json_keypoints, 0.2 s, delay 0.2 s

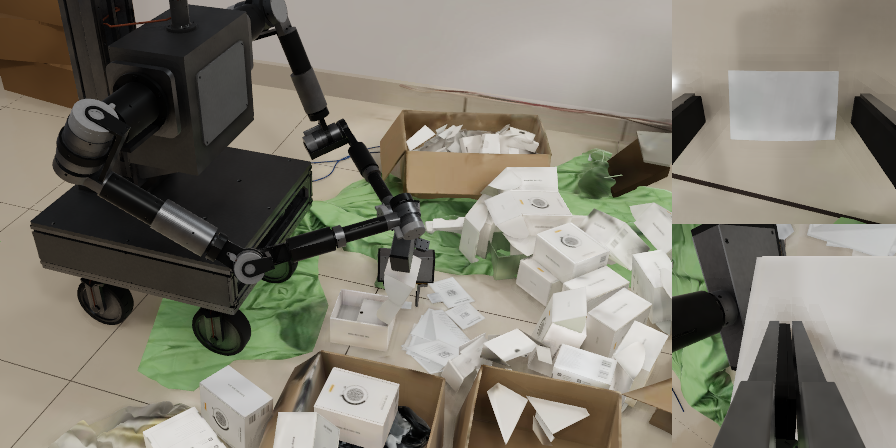R 529 74 255, -4 51 -86, 8 -86 -51, 0. L 503 179 15, 3 -6 -100, -96 -28 -1, 62. Camera 874 -1413 1387, -28 78 -56, 94 34 0
{"right": {"points": [534.1, 12.6, 358.6, 528.0, 82.2, 260.5, 529.5, 65.1, 250.3]}, "left": {"points": [499.0, 186.5, 134.5, 463.6, 167.3, 14.3, 542.1, 190.5, 15.3]}}

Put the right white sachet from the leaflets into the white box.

{"right": {"points": [534.0, 12.7, 358.7, 527.9, 82.4, 260.7, 529.5, 65.2, 250.5]}, "left": {"points": [498.7, 185.7, 132.1, 463.4, 167.1, 11.8, 541.4, 189.8, 12.9]}}
